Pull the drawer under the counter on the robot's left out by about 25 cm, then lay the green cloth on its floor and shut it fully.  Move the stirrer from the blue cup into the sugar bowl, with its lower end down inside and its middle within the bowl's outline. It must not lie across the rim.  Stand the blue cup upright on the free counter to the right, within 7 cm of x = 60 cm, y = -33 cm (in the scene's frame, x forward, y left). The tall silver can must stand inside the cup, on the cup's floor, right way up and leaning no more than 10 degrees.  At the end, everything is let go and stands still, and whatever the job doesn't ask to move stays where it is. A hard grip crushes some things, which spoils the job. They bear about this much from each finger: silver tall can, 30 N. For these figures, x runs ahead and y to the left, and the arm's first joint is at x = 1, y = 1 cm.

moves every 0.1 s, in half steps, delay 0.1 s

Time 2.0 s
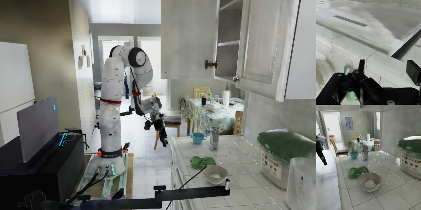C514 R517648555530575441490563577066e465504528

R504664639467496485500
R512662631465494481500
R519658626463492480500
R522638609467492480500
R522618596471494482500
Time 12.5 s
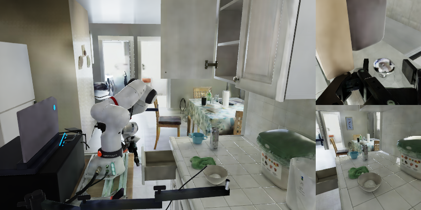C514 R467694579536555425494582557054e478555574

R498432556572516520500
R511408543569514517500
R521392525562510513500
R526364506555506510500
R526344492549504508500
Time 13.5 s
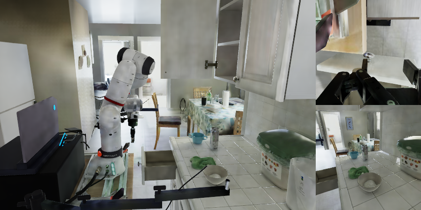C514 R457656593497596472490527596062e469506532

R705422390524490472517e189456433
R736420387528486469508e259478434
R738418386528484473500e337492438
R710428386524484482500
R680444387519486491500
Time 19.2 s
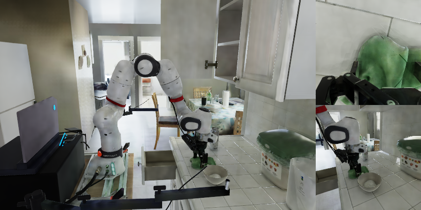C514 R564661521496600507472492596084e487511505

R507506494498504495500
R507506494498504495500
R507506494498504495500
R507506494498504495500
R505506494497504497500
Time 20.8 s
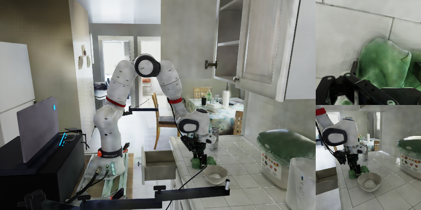C514 R564663521500600506475494597082e488511506

R460492515500500504477
R460498515500500504487
R465498514500500504460
R463502514502498505460
R465504513502498505460
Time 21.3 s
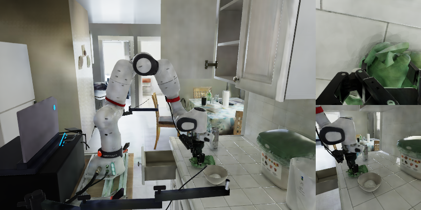C514 R562661522500600505475495597057e485509507

R468504512502498505460
R469506510502498505460
R469506510502500505460
R469508510502500505460
R470508508502500505460
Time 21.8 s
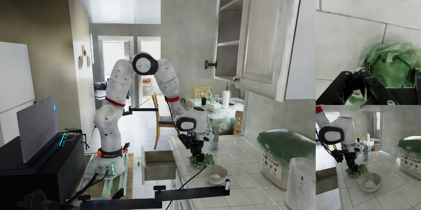C514 R562660522501600505475495597051e485509507

R470486508502498505490
R470466508501498507490
R466426506501498507490
R463386503501500507490
R449364510
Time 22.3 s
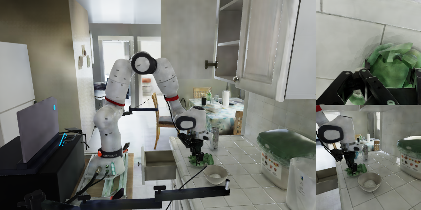C514 R561658522500600505474495597050e481507507

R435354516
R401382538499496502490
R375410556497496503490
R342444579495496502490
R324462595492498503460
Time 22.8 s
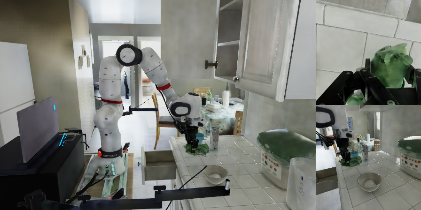C514 R551640528500600504474496596044e463499510

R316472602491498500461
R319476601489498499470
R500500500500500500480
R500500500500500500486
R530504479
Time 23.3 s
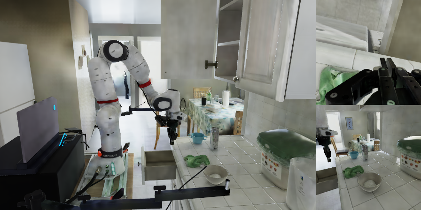C514 R527639545499600499472500596002e444496515

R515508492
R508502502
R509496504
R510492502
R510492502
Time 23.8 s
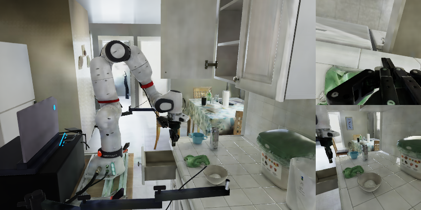C514 R529640543498600500474499597000e447496515

R506494501
R502496501
hold
R495500502
R495500502
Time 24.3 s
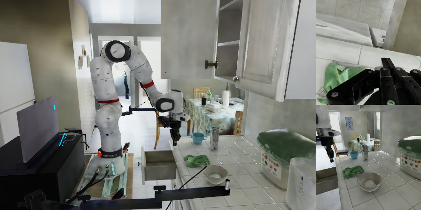C514 R531639543499600501472499596000e447496515

R496500500
hold
hold
hold
hold
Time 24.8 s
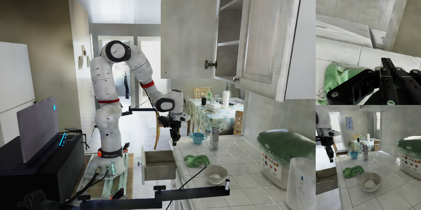C514 R530639543498600500472499596000e447496515

hold
R517498492502498501540
R532496484502498501540
R563496468504494502540
R588496453505492503540
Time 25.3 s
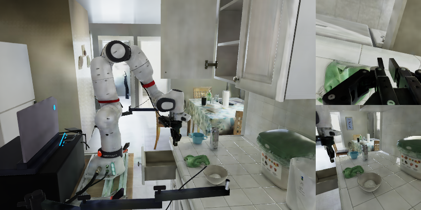C514 R532639542498600501471498596017e449496515

R615496437505490503540
R633500427505488503540
R627502431505488503540
R616506441505488504535
R586508456501490503526
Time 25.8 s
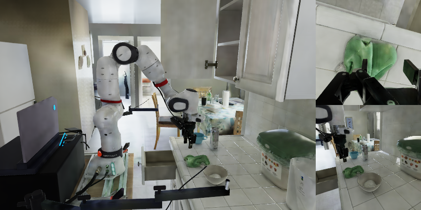C514 R552636531498600506466493594062e460498511

R564508470499492502517
R537508482497494501508
R518506489
R507504490
R502502490
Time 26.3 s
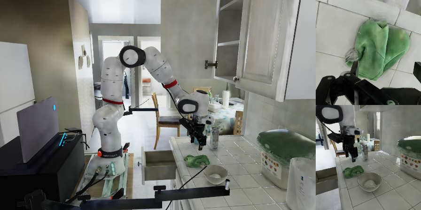C514 R562637527496600509464490593084e469501508

R501502489
R502502492
R500502496
hold
hold
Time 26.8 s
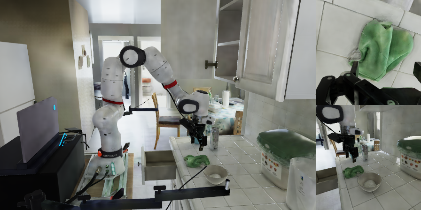C514 R562637526496600507462492592084e469501508

R500500504
hold
hold
hold
hold
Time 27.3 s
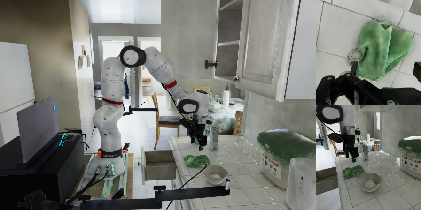C514 R562637526496600507462493592084e469501508

hold
R502516492500504500500
R504532482500506500500
R505552480499508497500
R508568482500506496500
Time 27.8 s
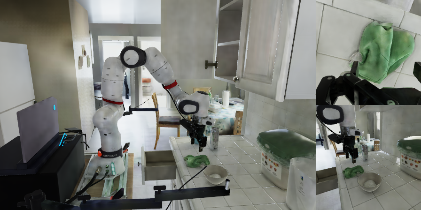C514 R561639525495600506464493593084e471502508

R508578493500504496500
R504582500
R502580505
R500574509
R496566514501502494500
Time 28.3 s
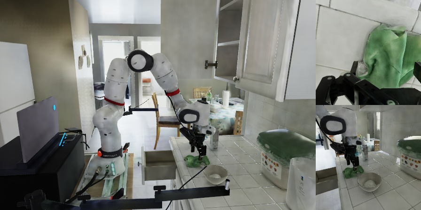C514 R561652523495600506466493594084e479506506

R492558516501502494500
R489550515501500494500
R488542512501500494500
R489530506
R488526503
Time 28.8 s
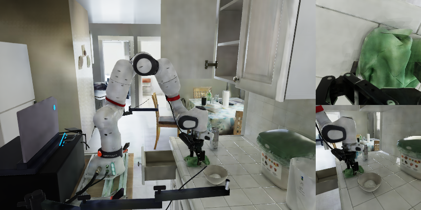C514 R561660526496600506466493594084e485509507

R488522501
R489522499
R489520499
R490520498
R490520498
R490520498
R489520499502500496460
R488520501502500496460
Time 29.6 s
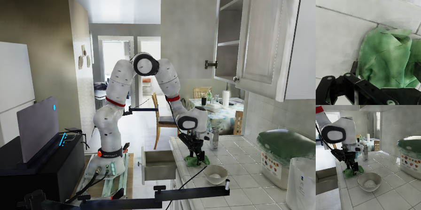C514 R561661526496600506466493594082e485510507

R488518503501500498460
R485522500501502498460
R480526500500502500460
R478528501500502500460
R475528502502500501460
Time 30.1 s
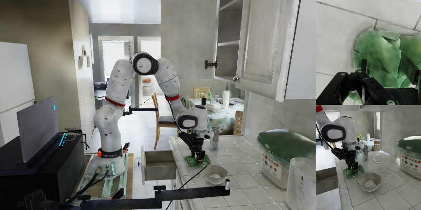C514 R562659527498600506466494594059e484509507

R475528502502500501460
R474532499502500501460
R472536498501502503460
R471540500501500503460
R469542501503500503460
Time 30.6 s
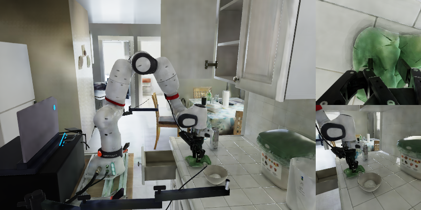C514 R563657527499600505466495594040e483508507

R469544501503500503461
R469544501503500503461
R469544501503500503462
R469544501
R469544501
